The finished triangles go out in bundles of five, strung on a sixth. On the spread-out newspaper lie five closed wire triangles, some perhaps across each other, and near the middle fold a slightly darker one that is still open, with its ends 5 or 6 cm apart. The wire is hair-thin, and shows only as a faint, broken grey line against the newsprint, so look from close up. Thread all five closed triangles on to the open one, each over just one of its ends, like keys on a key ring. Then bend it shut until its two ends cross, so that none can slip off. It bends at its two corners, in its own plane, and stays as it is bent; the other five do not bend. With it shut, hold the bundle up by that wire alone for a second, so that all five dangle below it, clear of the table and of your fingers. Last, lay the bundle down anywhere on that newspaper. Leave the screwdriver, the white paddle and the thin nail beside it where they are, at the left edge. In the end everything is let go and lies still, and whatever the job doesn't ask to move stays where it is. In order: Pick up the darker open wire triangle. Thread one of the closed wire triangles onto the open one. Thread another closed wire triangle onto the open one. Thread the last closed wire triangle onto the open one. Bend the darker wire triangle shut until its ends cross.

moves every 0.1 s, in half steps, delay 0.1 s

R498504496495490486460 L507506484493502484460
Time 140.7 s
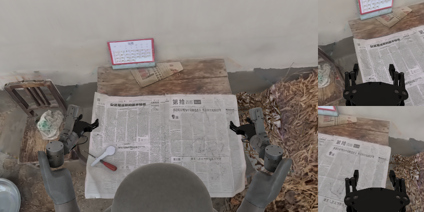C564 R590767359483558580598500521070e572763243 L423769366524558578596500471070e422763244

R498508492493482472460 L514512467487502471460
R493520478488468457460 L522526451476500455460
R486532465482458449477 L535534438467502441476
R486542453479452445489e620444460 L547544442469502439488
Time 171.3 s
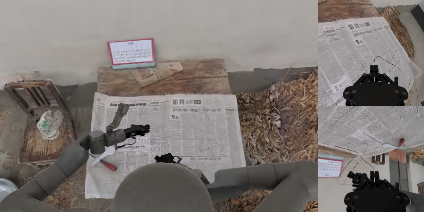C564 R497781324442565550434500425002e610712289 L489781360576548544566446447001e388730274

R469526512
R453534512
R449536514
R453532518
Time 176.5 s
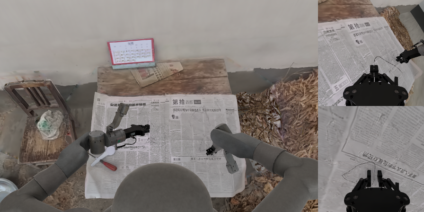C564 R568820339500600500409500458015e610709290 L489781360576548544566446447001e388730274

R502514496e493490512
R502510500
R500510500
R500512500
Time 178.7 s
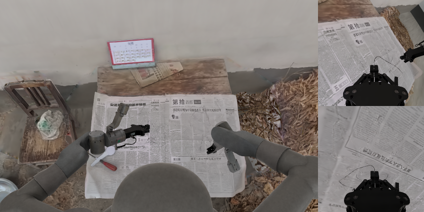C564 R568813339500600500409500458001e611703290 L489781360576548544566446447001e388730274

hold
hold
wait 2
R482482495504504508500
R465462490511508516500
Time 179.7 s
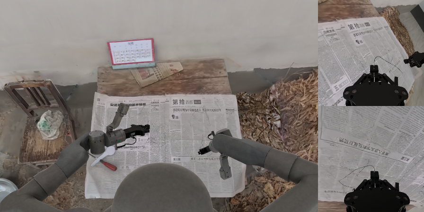C564 R552802336482597516407488466001e618700282 L489781360576548544566446447001e388730274

R394448469520514533500
R392452469520514535500
R392456469518512535500e503536484
R390458469516512535500e494544494
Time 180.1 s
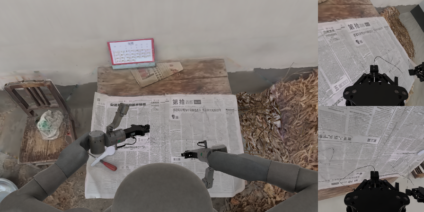C564 R529790331461586534409469473001e620703277 L489781360576548544566446447001e388730274

R389464473516512535500
R385468473514510535500
R411482482509506528500
R436496491507502520500
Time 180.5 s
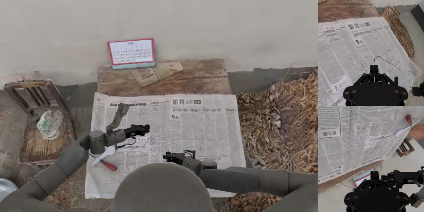C564 R507782328445569548416451476001e617712278 L489781360576548544566446447001e388730274

R470502499502502510500
R490504494
Re500508494
Re502508494
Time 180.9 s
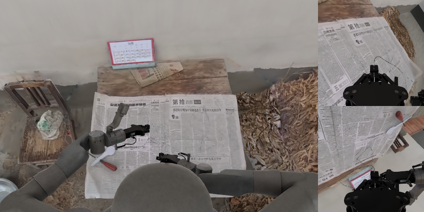C564 R501782327442564550420446476001e615716280 L489781360576548544566446447001e388730274

hold
hold
hold
R492506508
R481510517
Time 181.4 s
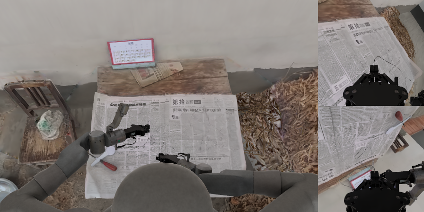C564 R501782327442564550420446476001e614717281 L489781360576548544566446447001e388730274

R465518526
R457524532
R457530528
R459534524
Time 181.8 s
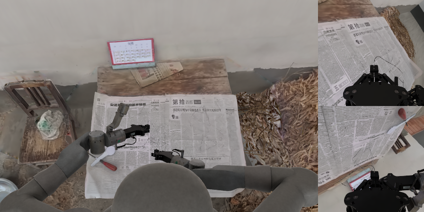C564 R495787333442565550419446476001e608720285 L489781360576548544566446447001e388730274

R469530514
R478524507
R484516503500498500515
R488510503500498500515
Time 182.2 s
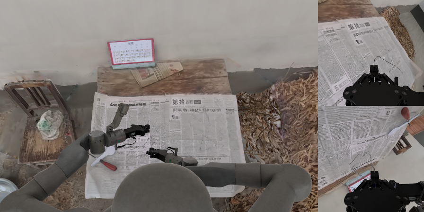C564 R490792336442564550419446476002e603724289 L489781360576548544566446447001e388730274

R492504500500500502511
R494502498
R496500496
R496500498
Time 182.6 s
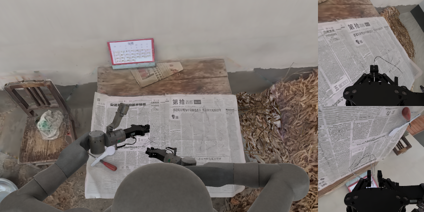C564 R489793337442564550419446476015e602725289 L489781360576548544566446447001e388730274

R496500498
R496500498
hold
hold
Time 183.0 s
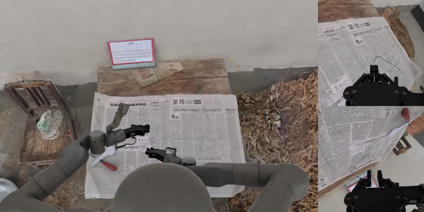C564 R489793337442564550420446476015e603724289 L489781360576548544566446447001e388730274

hold
R517486485
R537474468
R579472468498500496500
R607476471494502494500
R618500502477510485500
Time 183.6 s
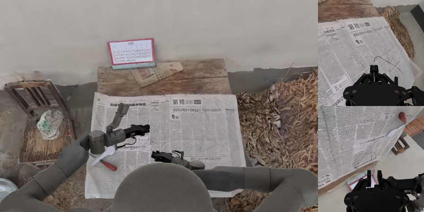C564 R499788331442565549420446476015e610720284 L489781360576548544566446447001e388730274

R615524529463516476500
R609528559465520472500
R603536563465520472500e493490516
R597542565467518472500e481502527
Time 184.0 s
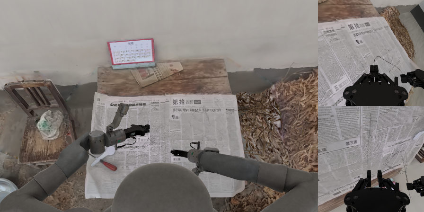C564 R522794335459585534410457499015e616712280 L489781360576548544566446447001e388730274

R593546566469518473500
R591552566471520473500
R589554566473520471500
R585560560473518471500
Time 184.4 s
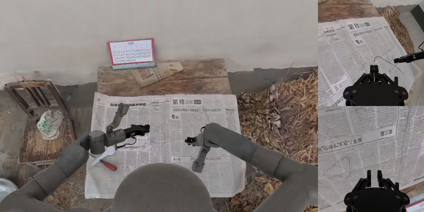C564 R542805347481597515404478520015e610713288 L489781360576548544566446447001e388730274

R583566558475518469500
R556558541483512479500
R529546523491508488500
R512528505494504494500
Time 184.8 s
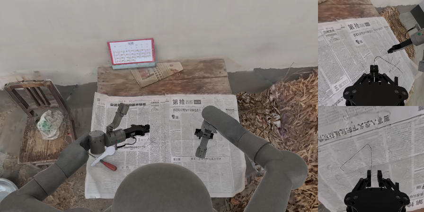C564 R556817357499600502405498531015e598716297 L489781360576548544566446447001e388730274

R504510498
hold
hold
hold
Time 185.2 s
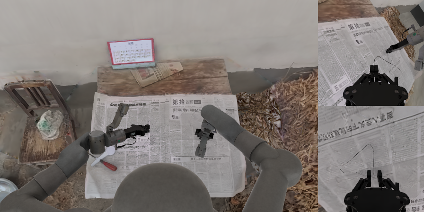C564 R556819358500600500405500532015e595717299 L489781360576548544566446447001e388730274

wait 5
R502504498
R500508496
R500512494502498502500
R498510494
R502510494
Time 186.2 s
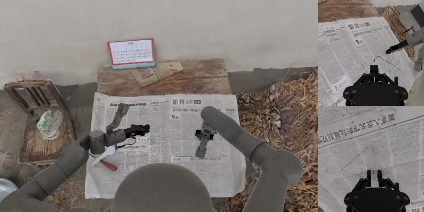C564 R556821357500600500405500532015e595718298 L489781360576548544566446447001e388730274

R500512498
R500514500
R498514500
R496512500
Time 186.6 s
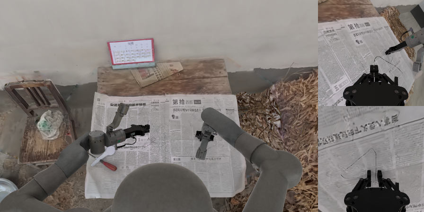C564 R557823356500600500405500532015e595718298 L489781360576548544566446447001e388730274

R496508500
R500500500
R500500500
hold
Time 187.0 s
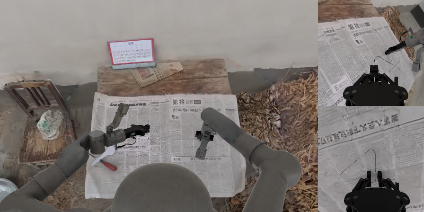C564 R557823357500600500405500531015e595719298 L489781360576548544566446447001e388730274

hold
R498506500500500500495
R496510500500500500495
R496512498500500500494
R496512496498500500495
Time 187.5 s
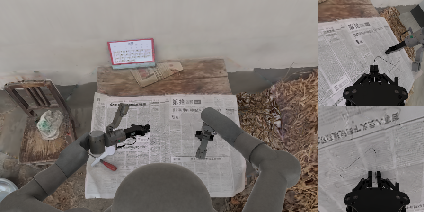C564 R557823357500600501405500532009e595719298 L489781360576548544566446447001e388730274

R496510494498500500495
R494508494
R496454494
R496404494
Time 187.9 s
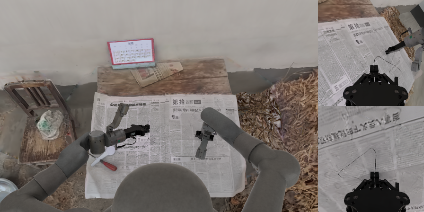C564 R557823356500600499405501532002e595718298 L489781360576548544566446447001e388730274

R501422512
R501472512
hold
hold
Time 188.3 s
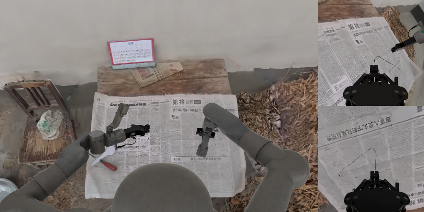C564 R557812356500600500405500531002e600714297 L489781360576548544566446447001e388730274

hold
R492484498506510508500
R484470495513522515500
R467456484517534525500
R453450474520542533500
R446448469518542537500
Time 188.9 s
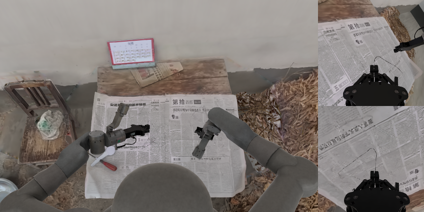C564 R551805355488599511414484549002e607712290 L489781360576548544566446447001e388730274

R444450465516542539500
R440454465514540541500
R440456465510540544500
R440458465508538546500
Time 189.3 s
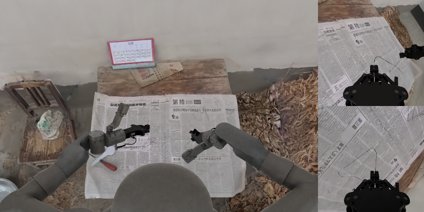C564 R539794349466589530442455568002e617713277 L489781360576548544566446447001e388730274

R438460465506536548500
R436464465502534548500
R436466465502532550500
R434470469500530552500
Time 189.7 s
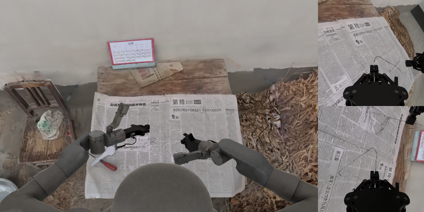C564 R525785343447571546482437576002e621716267 L489781360576548544566446447001e388730274

R435478473496528552500
R447490486496520538500e487546477
R460500494497510526500e485542485
R480502499499506514500
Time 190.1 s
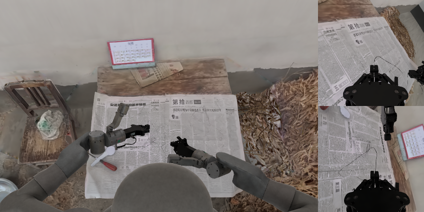C564 R514780340436553556515438577002e621722262 L489781360576548544566446447001e388730274

R494504498
hold
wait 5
R490504506
R481508513
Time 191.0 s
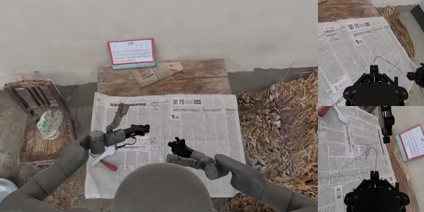C564 R512781340435550557519439577002e619725262 L489781360576548544566446447001e388730274

R471520521
R465532530
R469544529
R475550527
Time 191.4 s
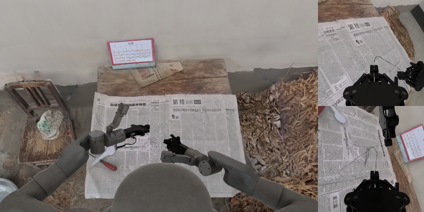C564 R506786345435550557520439577002e614731266 L489781360576548544566446447001e388730274

R483542521
R487530515
R490516510500498500514
R492510506500498500514
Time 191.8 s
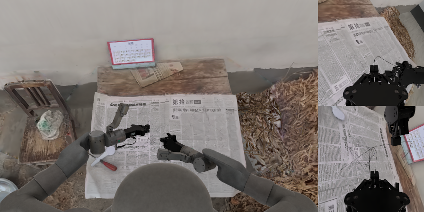C564 R503793349435550557520439577003e610735269 L489781360576548544566446447001e388730274

R496504502500500500510
hold
hold
hold
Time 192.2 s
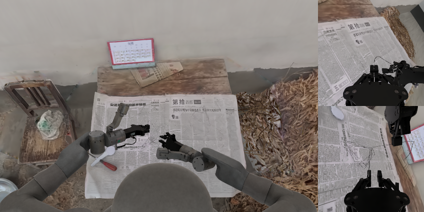C564 R503794350435550557520439577014e609736270 L489781360576548544566446447001e388730274

hold
hold
hold
hold
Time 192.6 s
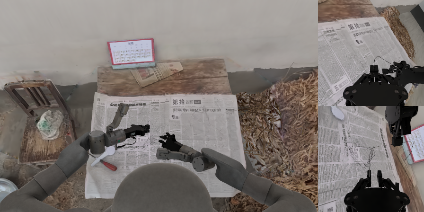C564 R503794350435550557520439577014e609735270 L489781360576548544566446447001e388730274

hold
R513488487502498498500
R529476473
R544454458502494494540
R550436450502490492540
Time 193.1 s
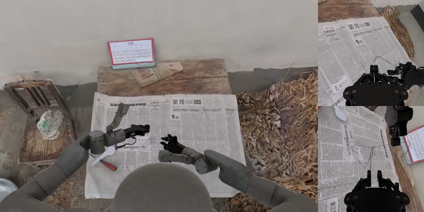C564 R505790345434551556517438577020e613732268 L489781360576548544566446447001e388730274

R530416459505486488540
R510410465507482484524
R487434489507484488512
R479470511508488490500
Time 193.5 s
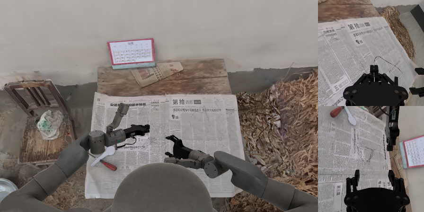C564 R509776336433555549503436577067e620722264 L489781360576548544566446447001e388730274

R482490511504494496500e489514515
R494494504e494510500
hold
hold
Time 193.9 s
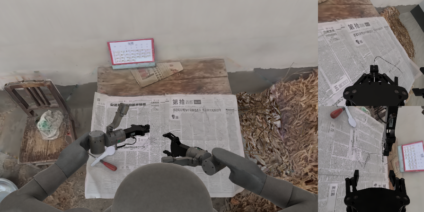C564 R507773337433556548498434575069e619723266 L489781360576548544566446447001e388730274

hold
R487514515
R471530525
R469528523
R475518519
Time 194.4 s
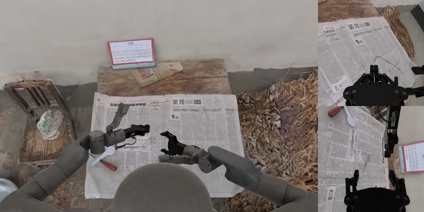C564 R503777340433556548498434575069e616726269 L489781360576548544566446447001e388730274

R485502525
R491490526
R492482532
R490480537
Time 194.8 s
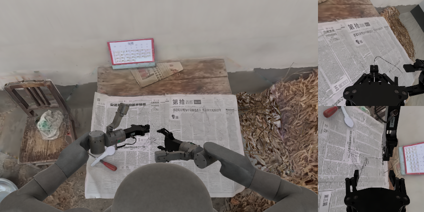C564 R500777345433557548498434575069e612728273 L489781360576548544566446447001e388730274

R484488539
R478498539
R476504533500498500486
R477506527500498500486
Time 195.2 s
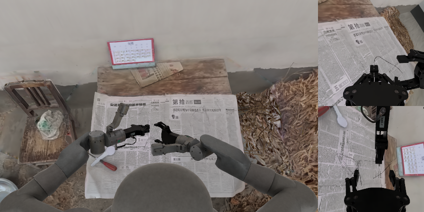C564 R497776352433557548498434575067e609730278 L489781361575548544566446447001e388730274

R487504517502500500473e484514507
R494502504500500500480e494510498
R500500500500500502488
hold
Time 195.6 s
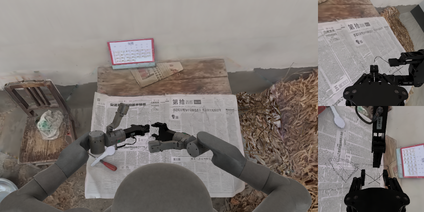C564 R494777354433556548498434575040e606732280 L489781361575548544566446447001e388730274

hold
hold
hold
R506496498500500500525
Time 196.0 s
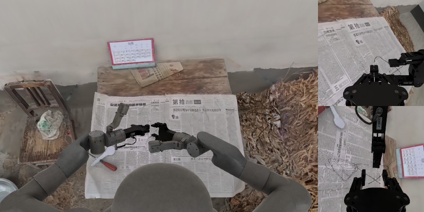C564 R494777354432556548498434575038e606731279 L489781361575548544566446447001e388730274

R510494494500500500525
R533476472500500500516
R556462453
R567458445
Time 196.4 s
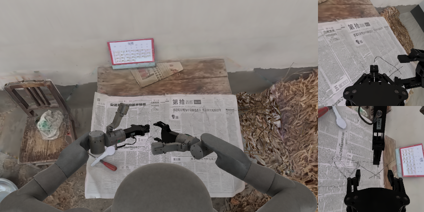C564 R499773350432556548498434575062e610729276 L489781360575548544566446447001e388730274

R567460441
R540478464
R516494491
hold
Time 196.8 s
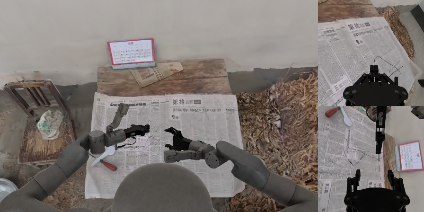C564 R509767342432556548498434575062e620721266 L489781360575548544566446447001e388730274

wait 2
R520490501
R540482502
R569482521
R586480538
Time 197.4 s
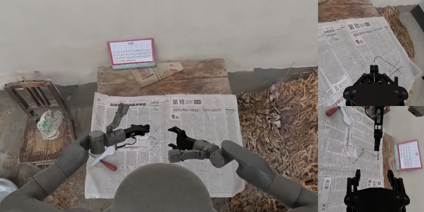C564 R514765342431556547498434575062e622718263 L489781360576548544566446447001e388730274

R597484553
R595486558
R591488560
R591488562
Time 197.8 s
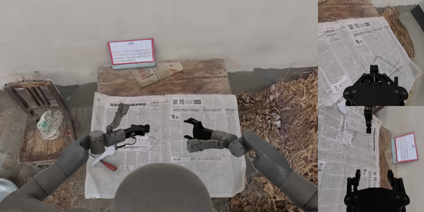C564 R532762351431556547498434575062e626712259 L489781360576548544566446447001e388730274

R589490560
R587490560e496510506
R566492549e494514508
R542498534
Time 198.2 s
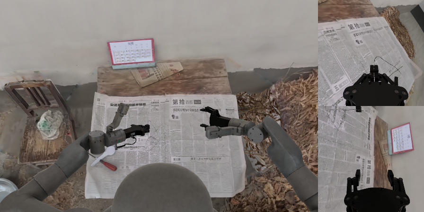C564 R549760363432556547498434575062e626711259 L489781360576548544566446447001e388730274

R517500515
R504498506
hold
hold
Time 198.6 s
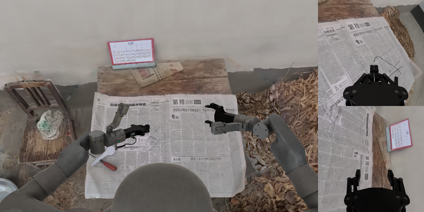C564 R553760365432556548498434575062e626712260 L489781360576548544566446447001e388730274

hold
L508514498498504510500
L514528493499506520500
L522528491499506522500
L525528487499508522500
L531526482499508522500
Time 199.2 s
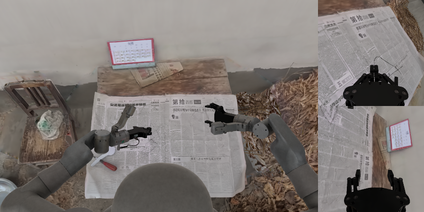C564 R553760365432556548498434575062e625712260 L491788359569559541571455445001e390732277

L533526480499508522500
L537524476497510522500
L537522474497510522500
L543516470497510520500
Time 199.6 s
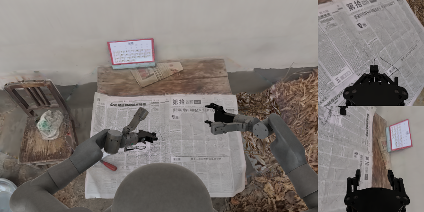C564 R553760365432556548498434575062e625712260 L496794354560572536574467442001e396734282

L542516466497510520500
L543516468497510520500e545526520
L543518468497510520500e549526520
L543520468495510518500
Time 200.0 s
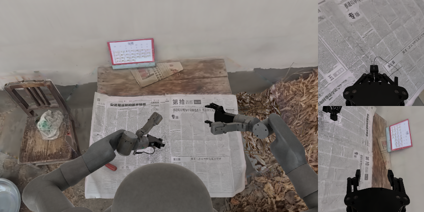C564 R553760365432556548498434575062e625712260 L503798348549581530575478438001e404738287

L538524466493512520500
L537522472495510520500
L537522474495510518500
L533526474493512518500e550490540
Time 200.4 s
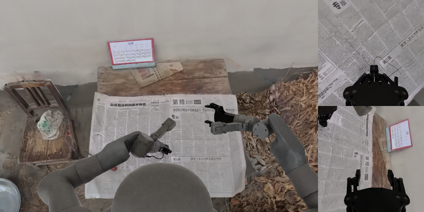C564 R553760365432556548498434575062e625712260 L510804341538589523573486433001e414742292

L531528475493512520500e550480546
L525524483497512522500
L527522483495512520500
L525522481493512520500e558478537
